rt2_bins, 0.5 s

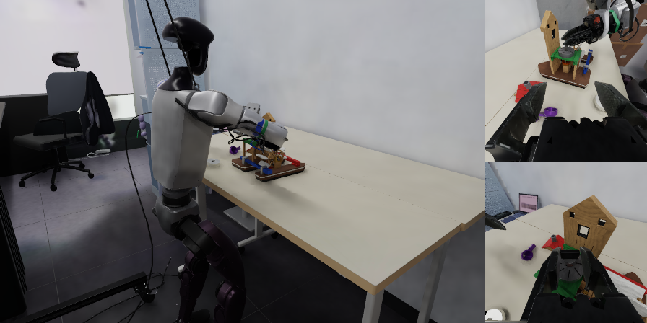R 329 58 145, 83 50 -26, 51 -86 -1, 26. L 276 213 141, 27 -90 -35, -96 -28 -1, 73. Camera -405 -848 424, 55 76 -33, 81 -59 0

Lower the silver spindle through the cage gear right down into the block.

0 128 128 126 128 128 128 212 128 128 128 128 128 128 25
